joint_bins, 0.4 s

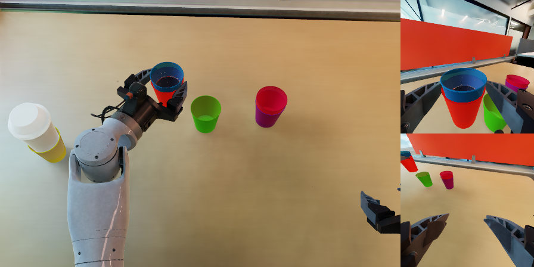R joints -119 -79 125 -134 -2 49 49, 350 -312 143, 77 20 -60, 25 -97 -1, 79. L joints 76 -88 -97 -84 5 13 -36, 611 137 160, 88 -46 -14, -47 -88 0, 75. Camera 102 48 813, 49 2 -87, 3 -100 0

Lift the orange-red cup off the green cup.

128 128 128 128 128 128 128 255 125 130 115 144 128 117 140 111
